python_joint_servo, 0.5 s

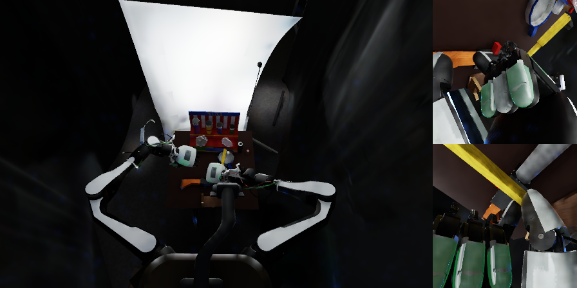R joints -22 -59 43 17 -7 -112, 346 -42 67, -38 10 -92, -36 -93 5, 6, tips 48 84 63, 47 52 70, 21 76 6, 35 74 -11, 48 72 -25. L joints 13 -64 81 116 -62 -13, 425 133 89, -27 8 -96, 2 -100 -8, 29, tips 31 -97 73, 31 -41 76, 20 -73 13, 36 -71 1, 49 -73 -16. Camera -101 -20 1123, 54 0 -84, 0 -100 1
right.servo_j([-0.385, -1.035, 0.745, 0.297, -0.121, -1.952])
right.gripper.move(0.006)
right.move_thumb(0.048, 0.084, 0.063)
right.move_index(0.047, 0.052, 0.070)
right.move_middle(0.021, 0.076, 0.006)
right.move_ring(0.035, 0.074, -0.011)
right.move_little(0.048, 0.072, -0.025)
left.servo_j([0.228, -1.113, 1.405, 2.029, -1.078, -0.233])
left.gripper.move(0.029)
left.move_thumb(0.031, -0.097, 0.073)
left.move_index(0.031, -0.041, 0.076)
left.move_middle(0.020, -0.073, 0.013)
left.move_ring(0.036, -0.071, 0.001)
left.move_little(0.049, -0.073, -0.016)

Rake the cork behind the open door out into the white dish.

right.servo_j([-0.373, -1.000, 0.705, 0.156, -0.119, -1.826])
right.gripper.move(0.000)
right.move_thumb(0.048, 0.085, 0.063)
left.gripper.move(0.033)
left.move_thumb(0.031, -0.096, 0.073)
